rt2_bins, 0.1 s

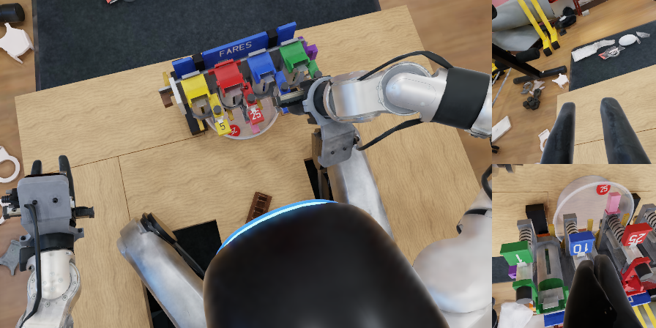R 301 -125 380, 42 19 -89, 2 97 22, 0. L 329 244 425, 96 -10 -26, -20 -90 -40, 21. Camera 118 34 942, 21 -9 -97, -38 -92 0

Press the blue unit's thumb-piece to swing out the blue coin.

0 129 128 126 129 128 128 255 128 128 128 128 128 128 192
